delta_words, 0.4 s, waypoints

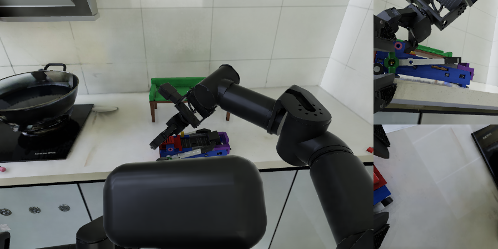R -108 531 671, -62 77 15, 43 18 89, 82. L -61 535 556, 39 -11 91, 21 98 3, 35. Camera 562, 0 55 83, 100 0 0

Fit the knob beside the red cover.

R right 3 up 4 away 4 tipaway 0 close 1 L right 0 tipright 1 open 13
